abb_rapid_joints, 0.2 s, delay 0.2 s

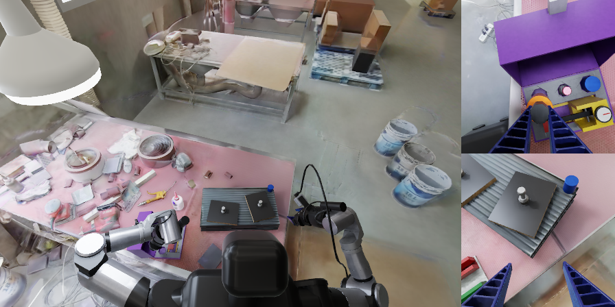R joints -13 -56 -19 -122 -76 87 -101, 398 -294 250, 52 39 -76, 60 -80 0, 61. L joints -70 87 -74 -131 65 92 -50, 300 378 175, 13 47 -87, 96 -29 -1, 20. Camera -73 43 1234, 66 -3 -75, -2 -100 2
T_ROB_R: MoveAbsJ [-13.3,-56.1,-18.8,-121.6,-75.7,87.1,-101.4], vmax, fine, tool0;
T_ROB_R: g_MoveTo 61.4;
T_ROB_L: MoveAbsJ [-69.8,87.2,-74.2,-130.9,65.4,92.1,-50.5], vmax, fine, tool0;
T_ROB_L: g_MoveTo 20.2;

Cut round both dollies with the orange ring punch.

T_ROB_R: g_MoveTo 62.4;
T_ROB_L: MoveAbsJ [-78.2,92.5,-67.8,-138.7,72.9,94.4,-35.9], vmax, fine, tool0;
T_ROB_L: g_MoveTo 6.2;
